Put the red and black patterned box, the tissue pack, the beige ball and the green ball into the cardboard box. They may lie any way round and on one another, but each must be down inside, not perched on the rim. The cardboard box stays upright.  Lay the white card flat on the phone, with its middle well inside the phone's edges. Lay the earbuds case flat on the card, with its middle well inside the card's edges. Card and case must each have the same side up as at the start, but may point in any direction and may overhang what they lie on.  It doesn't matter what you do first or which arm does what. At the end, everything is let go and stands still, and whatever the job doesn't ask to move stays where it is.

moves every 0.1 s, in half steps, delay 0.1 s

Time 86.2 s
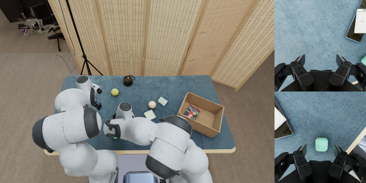C556 R469779351482598492541500409067e528638288 L421761390500600500588500452078e441627300

R490482485493500508500
R488482484494498506500
R490484485494498506500
R492484489496500507500
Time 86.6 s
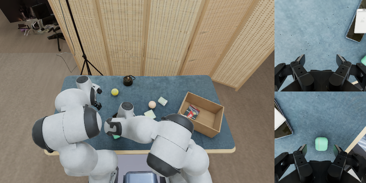C556 R469778351480598491541500409067e529637289 L421761390500600500588500452078e441627300

R494484490496500507500
R499488493
R503494495
R504498497
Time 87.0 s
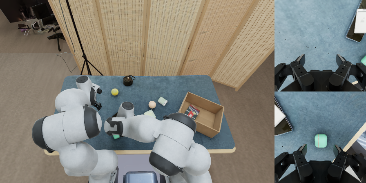C556 R468776350477597489542500409067e531636290 L420761390500600500588500452078e441627300

hold
R500504500
R500504500
R499504502
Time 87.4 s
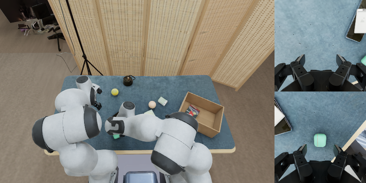C556 R468776350476596489542499409067e532635290 L420761390500600500588500452078e441627300

R499504502
R500504504
R500504504
R500504504
R500504504
R500504504
R500504504
R500504504
R500504504
R498502504
R498502504
R496500503
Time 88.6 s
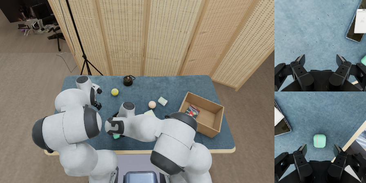C556 R468777350477597489542499409067e532635290 L421761390500600500588500452078e441627300

R496498503
R489522499
R487540495
R488554493
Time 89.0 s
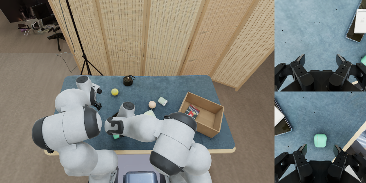C556 R468777350476597489541500409067e531636290 L421761390500600500588500452078e441627300

R492554498
R492548502
R491538504
R491528504
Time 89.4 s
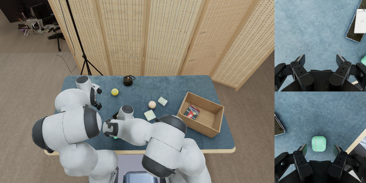C556 R466785348477597489541499409067e524640289 L421761390500600500588500452078e441627300

R491522504
R492518502
R490516501
R490516501
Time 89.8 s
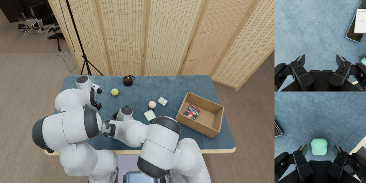C556 R466789348478597489541500409067e520643289 L421761390500600500588500452078e441627300

R490514501
R494508503
R495504504
R496500503
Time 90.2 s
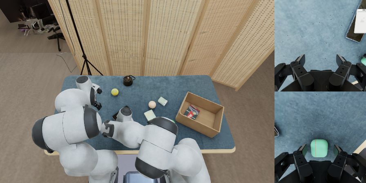C556 R465791348478597489541499409067e518645289 L421761390500600500588500452078e441627300

R495496502
R495496502
R495496502
R497496501
R497496501
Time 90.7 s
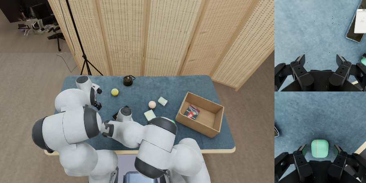C556 R465792348478597489542500409067e517645289 L421761390500600500588500452078e441627300

R500496500
R499496497
R499496497
R499496497
R499496497
R501496498
R501496498
R501496498
R501496498
R501496498
R501496498
hold
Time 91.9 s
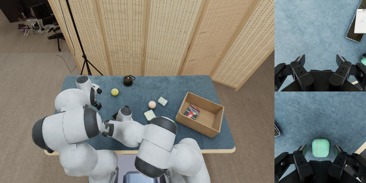C556 R464791348477597489542500409067e517645290 L421761390500600500588500452078e441627300

hold
R504500497
R505502498
R505502498
R504500497
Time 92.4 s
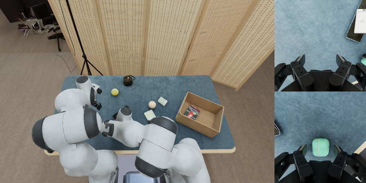C556 R464791348477597489542500409067e518645290 L421761390500600500588500452078e441627300

hold
hold
hold
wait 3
R500502500501500498460
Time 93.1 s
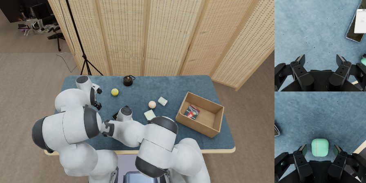C556 R464791348477597489541500409067e518645290 L421761390500600500588500452078e441627300

R500502500501500498460
R500502500501500498460
R500502500499500497460
R500502500499500497460
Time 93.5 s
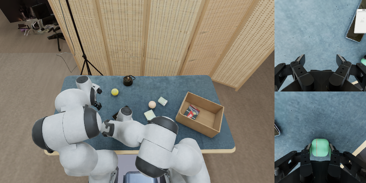C556 R464791348477597489541500409041e518645290 L421761390500600500588500452078e441627300

R500502500499500497460
R500502500499500497460
hold
hold
hold
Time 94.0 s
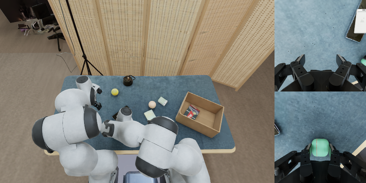C556 R464791348477597489542500409041e518645290 L421761390500600500588500452078e441627300

hold
hold
hold
hold
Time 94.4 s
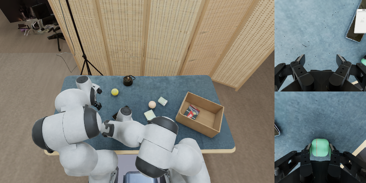C556 R464791348478597489541499409041e518645290 L421761390500600500588500452078e441627300

hold
hold
hold
hold
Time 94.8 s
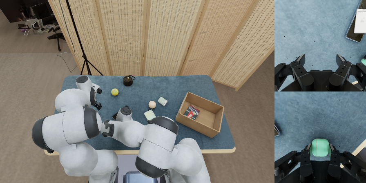C556 R464791348478597489541499409041e518645290 L421761390500600500588500452078e441627300

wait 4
R499482502
R499460502
R504444530
R506430556
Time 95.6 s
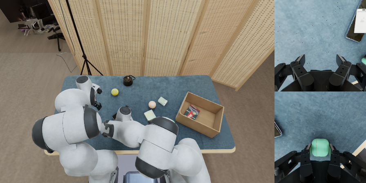C556 R465790349480597490542499409041e518645289 L421761390500600500588500452078e441627300

R512436575496500507490
R515446586495500509490
R516460588496500507490
R512474566496498507490e504502527
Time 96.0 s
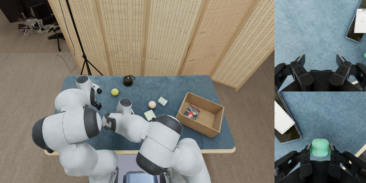C556 R467782361480598490541499409041e520643291 L421761390500600500588500452078e441627300

R509482567499496506490
R510492574500494504490
R511498585501494503490
R509502575501494503490
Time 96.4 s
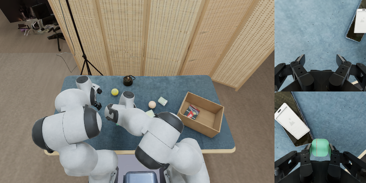C556 R469779371478597489539499408041e520644295 L421761390500600500588500452078e441627300

R511506581501494503490
R511508581501494503490
R508508577501494503490
R507506572501494503490
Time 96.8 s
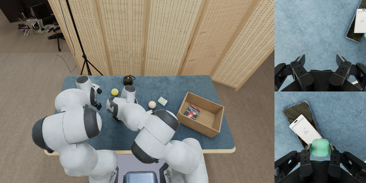C556 R471779383479597489539499408041e516648300 L421761390500600500588500452078e441627300

R503506554500494504490
R499514536500492504490e481526522
R495522522500492504490e482524517
R492526514502494505490
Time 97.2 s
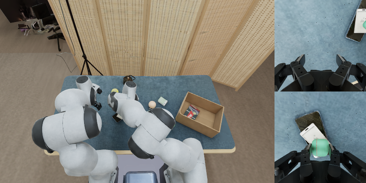C556 R473781391480597489539498408041e514652304 L421761390500600500588500452078e441627300

R491524513501496507490
R488522514500496509490
R488520514501496512490
R485518515501496512490
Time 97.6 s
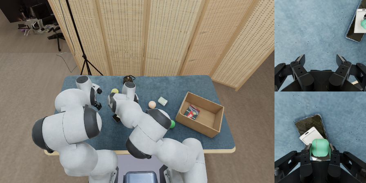C556 R474784392483598489540497409041e511655305 L421761390500600500588500452078e441627300

R486518513500498513490
R484512512500498513490
R484506509500498513490
R485502508501498512490
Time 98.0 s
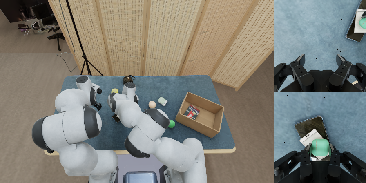C556 R474787393483598489540497409041e510657306 L421761390500600500588500452078e441627300

R484502505501498512490
R484500505501496512490
R484500505501498512490
R488500505501498510490
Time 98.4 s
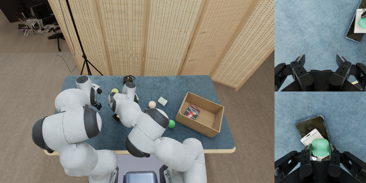C556 R474787393481598489541497409041e510657307 L421761390500600500588500452078e441627300

R494500503501498507490
hold
hold
hold
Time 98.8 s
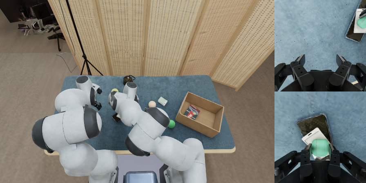C556 R473787394478597489542499409041e510657308 L421761390500600500588500452078e441627300

hold
hold
R499500497500500500526
R499498497500500500526
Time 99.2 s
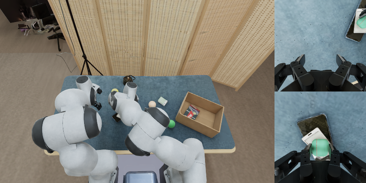C556 R473787394478597489542499409041e510657308 L421761390500600500588500452078e441627300

R499498497500500500526
R501498498500500500518
R502498501500500500507
R504496502
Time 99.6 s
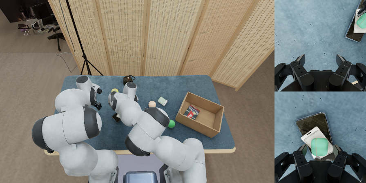C556 R472787393478597488542499409066e510657308 L421761390500600500588500452078e441627300

R504496502
R504496502
R504496502
R502496501
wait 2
R500496500
R501494498
R509460500501498498500
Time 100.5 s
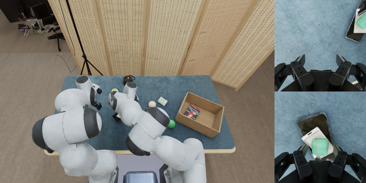C556 R472787394477597488542499409066e511657308 L421761390500600500588500452078e441627300

R517424502502496496500
R544418508504490493500
R568426505502488492500
R587444499500488491500
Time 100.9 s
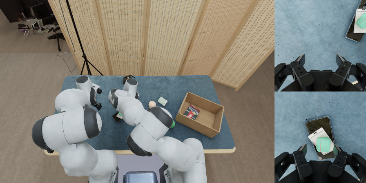C556 R475778398479597492545502411066e513653307 L421761390500600500588500452078e441627300

R574470490498490492500
R577482492499488490500e516480488
R581486494499484488500e511486488
R589486500500482487500
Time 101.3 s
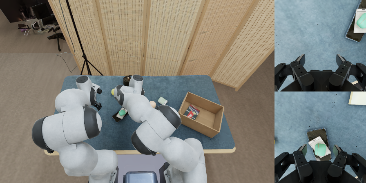C556 R486772400481598493549503413066e518648306 L421761390500600500588500452078e441627300

R572490498499486488500
R573488499499486488500
R577486501499484488500
R588484505501482489500
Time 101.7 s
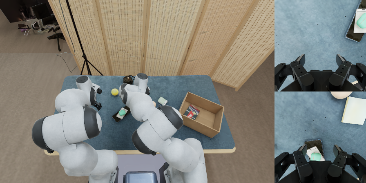C556 R496771403486599494554503416066e519647306 L421761390500600500588500452078e441627300

R570486501500486491500
R573486503500486491500
R579488506500486491500
R589488512503484490500
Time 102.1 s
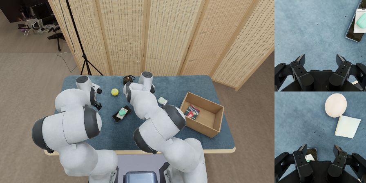C556 R508769405491599495561502420066e521646307 L421761390500600500588500452078e441627300

R572490510502488492500
R574490510504488493500
R569490510504486493500
R569492510505486491500e508494502
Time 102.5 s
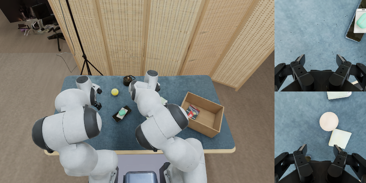C556 R520768408494600497565501424066e523645308 L421761390500600500588500452078e441627300

R563492509502488492500e505496503
R553494508502490492500
R544502508502492492500
R536508506502492492500
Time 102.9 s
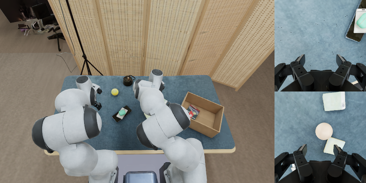C556 R528767410496600498569501428066e525644309 L421761390500600500588500452078e441627300

R532512504502492492500
R528514504503494490500
R525516504503494490500
R524518506502494492500
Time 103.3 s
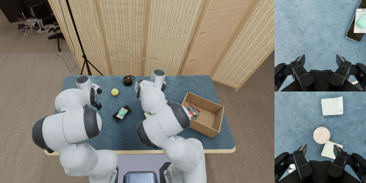C556 R531768410497600499571502430066e525644310 L421761390500600500588500452078e441627300

R524518506500494491500
R522516505500494491500
R519514506500496491500
R515512506500498491500
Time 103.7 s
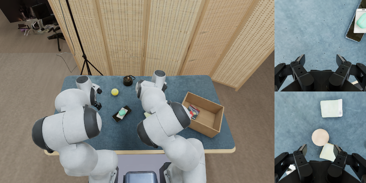C556 R533769411497600499573502431066e525644310 L421761390500600500588500452078e441627300

R512510504500498491500
R512510504500498491500
R512510504500498491500
R512510504500498491500
R509508505501500494500
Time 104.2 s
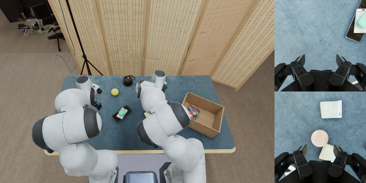C556 R534769411499600500573501432066e525645311 L421761390500600500588500452078e441627300

R504504505
hold
R498496504
R496494503
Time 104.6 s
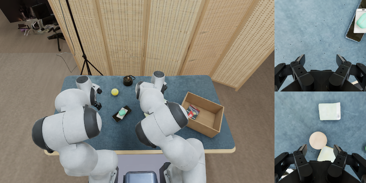C556 R535771411502600500574499432066e523646311 L421761390500600500588500452078e441627300

R496494503
R496496503
R497496501
hold
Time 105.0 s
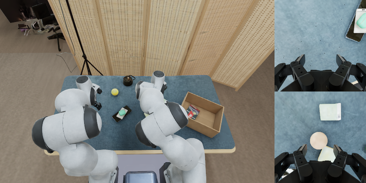C556 R535771411502600500574499432066e523646311 L421761390500600500588500452078e441627300

hold
hold
hold
hold
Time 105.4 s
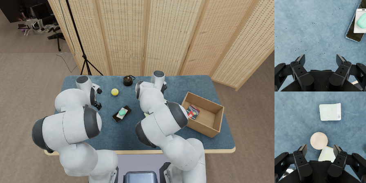C556 R535770412501600500573499432066e523646311 L421761390500600500588500452078e441627300

hold
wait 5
R497524501499500502519
R498548504499500502519
R497566505499500502516
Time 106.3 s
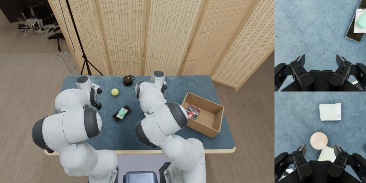C556 R535771411502600500573499432069e523646311 L421761390500600500588500452078e441627300

R499572511
R502570517
R505564521505498498500
R506550522506496497500
